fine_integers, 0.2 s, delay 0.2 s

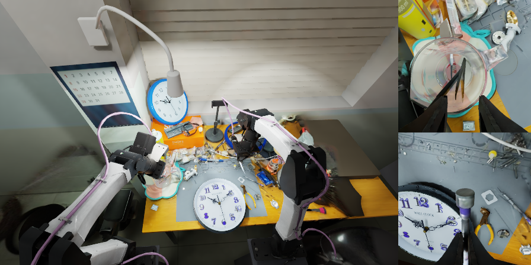R 332 -184 153, -11 16 -98, 15 -97 -18, 4. L 293 175 179, 39 -19 -90, -45 -90 0, 27. Camera -66 27 822, 65 -4 -76, -6 -100 0
33205,-18360,15292,-29564,-2451,1514,360,29305,17540,17920,28946,-6820,6560,2707

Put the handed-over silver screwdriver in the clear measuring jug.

31024,-12466,16890,-28034,2785,3493,0,26068,11937,20363,26492,-8151,10477,2806
